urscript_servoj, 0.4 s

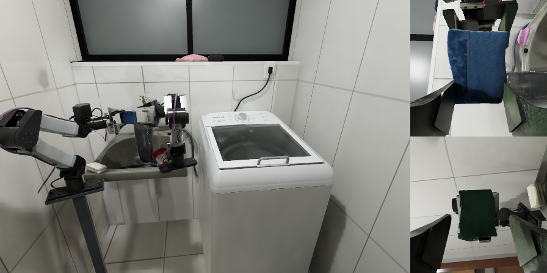R joints -15 49 26 5 -77 76, 208 -107 243, 46 88 -7, -9 -3 -100, 86. L joints -32 48 18 30 50 89, 196 -16 246, 15 -99 1, -1 -1 -100, 65. Camera -873 43 535, 83 -41 -38, -45 -90 0
servoj([-0.2628, 0.8520, 0.4515, 0.0880, -1.3420, 1.3278]) # right
rq_move(3) # right
servoj([-0.5503, 0.8335, 0.3154, 0.5309, 0.8712, 1.5474]) # left
rq_move(65) # left

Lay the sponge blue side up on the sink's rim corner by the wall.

servoj([-0.4865, 0.9930, 0.7825, -0.8187, -1.2467, 0.7932]) # right
rq_move(1) # right
servoj([-0.5690, 0.9849, 0.3085, 0.6389, 0.6087, 1.2713]) # left
rq_move(186) # left
